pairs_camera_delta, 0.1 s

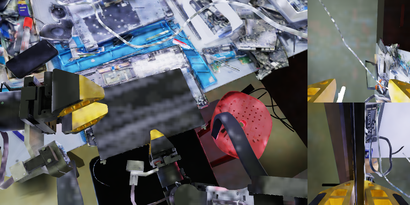R 1 87 584, -36 -87 33, 10 -38 -92, 8. L -85 0 329, 98 -10 15, -10 39 92, 56. Camera 591, 10 -38 -92

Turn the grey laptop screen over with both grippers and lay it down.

R: position x=+1 y=+1 z=+2 rotation rx=+0.0 ry=+1.1 rz=-0.5 grip=+25 | L: position x=+0 y=+0 z=+0 grip=+1
